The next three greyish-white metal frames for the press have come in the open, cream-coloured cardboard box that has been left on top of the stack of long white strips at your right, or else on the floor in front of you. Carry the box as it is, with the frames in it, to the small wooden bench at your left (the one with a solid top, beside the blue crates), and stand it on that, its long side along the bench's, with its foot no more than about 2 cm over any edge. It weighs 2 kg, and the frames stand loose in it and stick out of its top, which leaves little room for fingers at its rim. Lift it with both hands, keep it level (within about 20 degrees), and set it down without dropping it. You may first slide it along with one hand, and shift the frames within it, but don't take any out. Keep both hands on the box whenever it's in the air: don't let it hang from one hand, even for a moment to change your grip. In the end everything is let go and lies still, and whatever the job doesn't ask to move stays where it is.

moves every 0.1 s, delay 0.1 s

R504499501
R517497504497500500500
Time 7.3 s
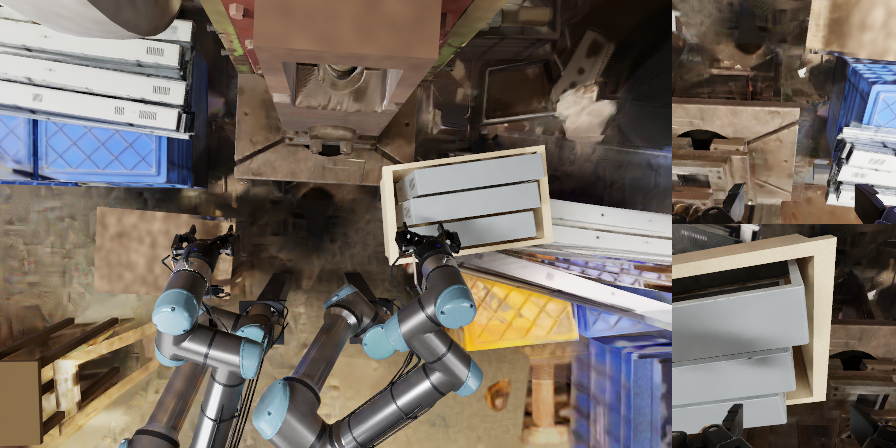C593 R565752241501588548400500502087 L434753238501587548400501500088

R537494508492501499500
R561491512487501499500
R587491515482501499500
R610494516478500500500
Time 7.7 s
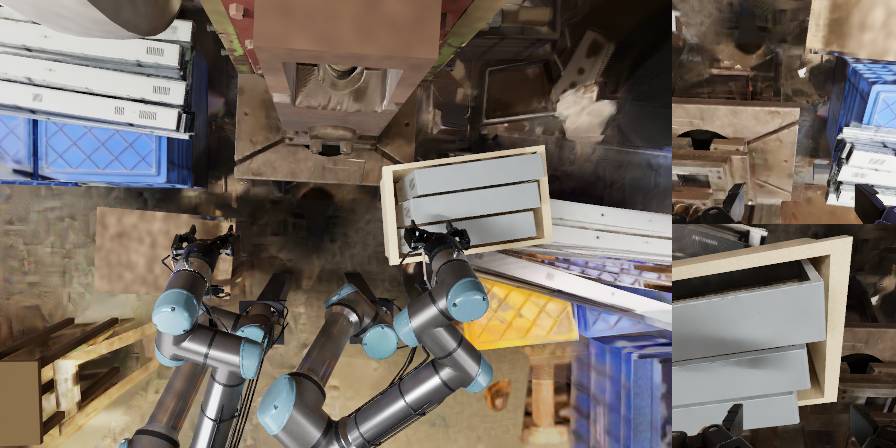C593 R575750243502591542400501503087 L434753238501587548400501500088

R631500516475499501500
R606503511480499501500
R617511508478498503500
R627520503477497504500
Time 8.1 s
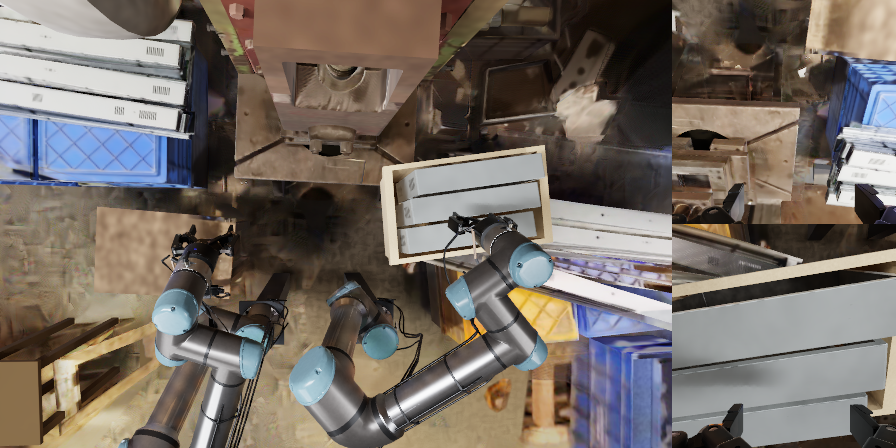C593 R603750247501597524400501502087 L434753238501587548400501500088

R602518501482497504500
R614527496480496505500
R620535491479495507500
R596530491483496506500
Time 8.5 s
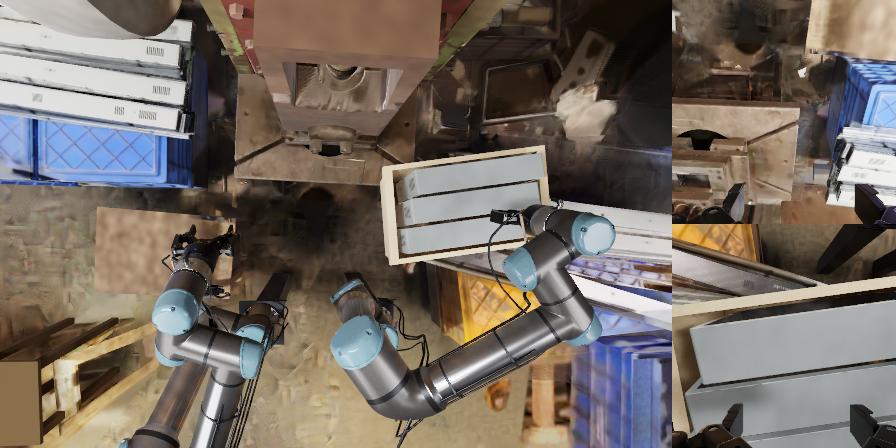C593 R630755247497600507400497499087 L434753238501587548400501500088

R601538486482496507500
R598543482483495508500
R596546479483495508500
R586545479485495508500
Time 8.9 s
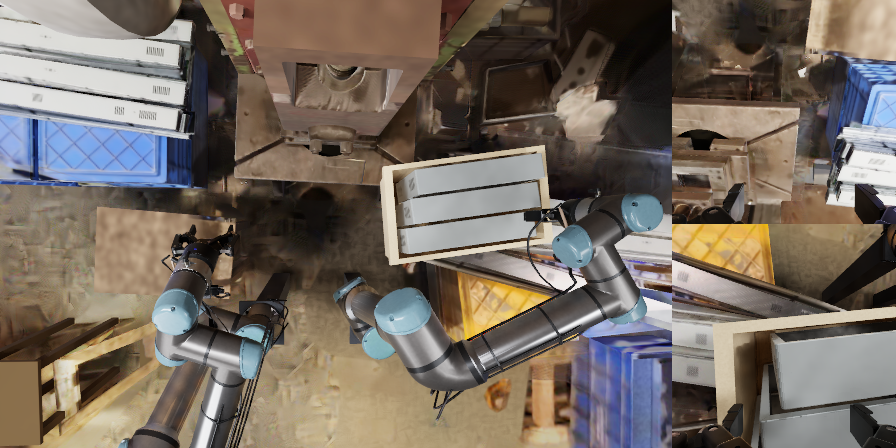C593 R655764244491599492400491496087 L434753238501587548400501500088

R566537482488496506500
R544525487492497504500
R526515492496499503500
R514508495
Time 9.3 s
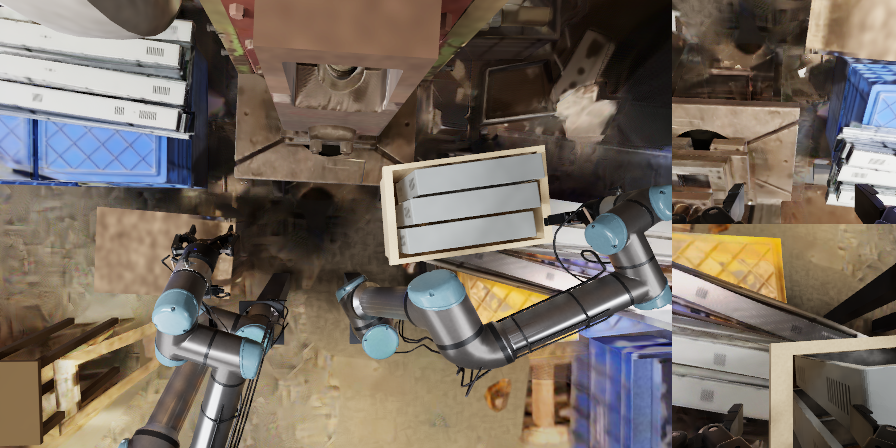C593 R670772240487598482401486494087 L434753238501587548400501500088

R507504497
R503502498
R502501499
hold
